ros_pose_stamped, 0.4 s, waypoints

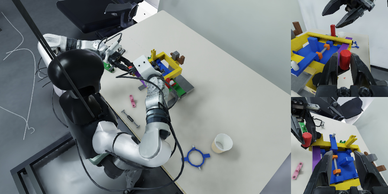R 278 -11 292, 49 80 -35, 83 -29 48, 33. L 236 53 254, 30 -94 -16, -95 -30 -2, 18. Camera -35 -357 824, 34 40 -85, 76 -65 0
right_pose: {position: {x: 0.2785, y: -0.0109, z: 0.2924}, orientation: {x: -0.584, y: -0.578, z: -0.554, w: 0.136}}
right_gripper: {position: 0.0334}
left_pose: {position: {x: 0.2355, y: 0.0530, z: 0.2539}, orientation: {x: 0.608, y: -0.456, z: 0.530, w: 0.376}}
left_gripper: {position: 0.0176}

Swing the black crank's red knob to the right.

right_pose: {position: {x: 0.2784, y: -0.0109, z: 0.2923}, orientation: {x: -0.584, y: -0.578, z: -0.554, w: 0.136}}
right_gripper: {position: 0.0324}
left_pose: {position: {x: 0.2381, y: 0.0504, z: 0.2538}, orientation: {x: 0.608, y: -0.456, z: 0.531, w: 0.375}}
left_gripper: {position: 0.0128}
